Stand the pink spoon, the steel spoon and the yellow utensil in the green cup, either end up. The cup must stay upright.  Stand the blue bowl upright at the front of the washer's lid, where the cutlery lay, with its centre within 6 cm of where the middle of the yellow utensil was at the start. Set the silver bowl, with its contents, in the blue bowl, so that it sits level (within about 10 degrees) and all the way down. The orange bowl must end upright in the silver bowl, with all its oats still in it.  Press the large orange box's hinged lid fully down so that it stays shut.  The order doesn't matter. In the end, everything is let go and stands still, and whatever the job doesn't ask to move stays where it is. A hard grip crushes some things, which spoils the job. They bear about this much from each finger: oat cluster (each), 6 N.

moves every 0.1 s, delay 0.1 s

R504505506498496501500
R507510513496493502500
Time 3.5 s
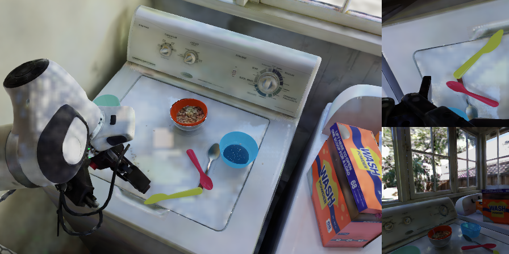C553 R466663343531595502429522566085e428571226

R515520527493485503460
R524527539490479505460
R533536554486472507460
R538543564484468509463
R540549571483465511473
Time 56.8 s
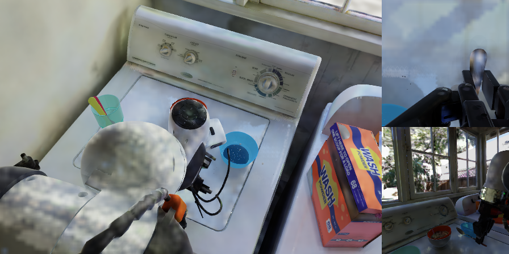C553 R493705383496596528414482548013e469574277

R453425520503530531490
R450425524501529532490
R448426526499530533490
R445428529497529534490
R443430530495529535490
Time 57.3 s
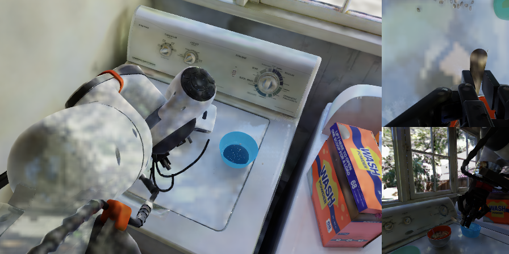C553 R475680394471588537453453575013e460570271

R440434533493528536490
R438437535491528537490
R434442537489527540490
R432447540487526542490
R434458541484524543490
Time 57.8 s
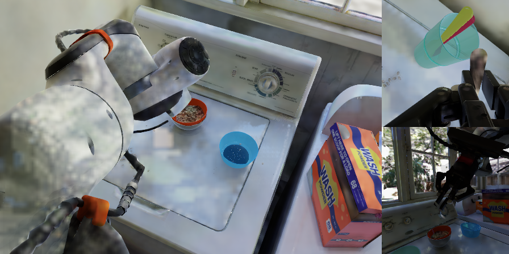C553 R453659407448574543506453588013e458570271

R437467542483522544490
R446479538484518540490
R454487534485515536490
R466491527488511529490
R475491522491508523490
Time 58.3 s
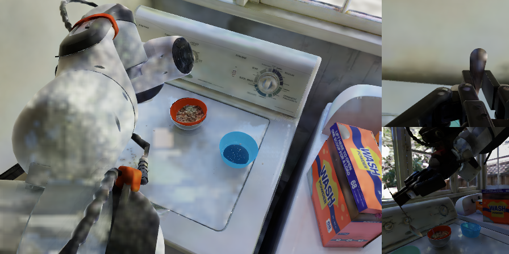C553 R431652419429554545544484588013e464573279

R485489515495505515490
R491487510498504509490
R494485506500502505490
R495484503501502504490
R495485502501502503490
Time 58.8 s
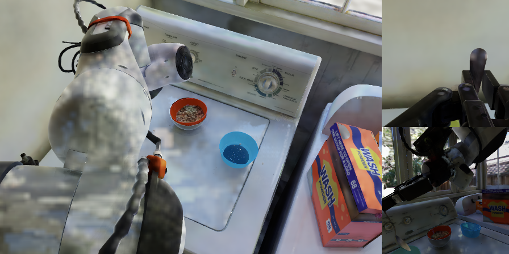C553 R428654423424547545550497587013e468577284

R495486501501502503490
R497488500
R499492499
R501495497
R502497497
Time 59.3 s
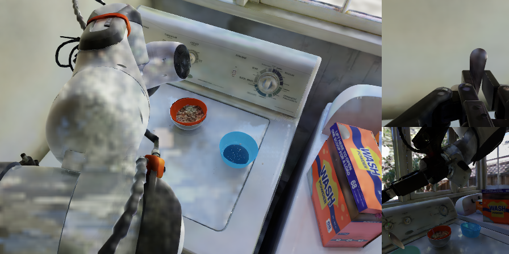C553 R426650425423544547551498586013e468577284

R502499496
R502501496
R501503496
R500503496
R499503497
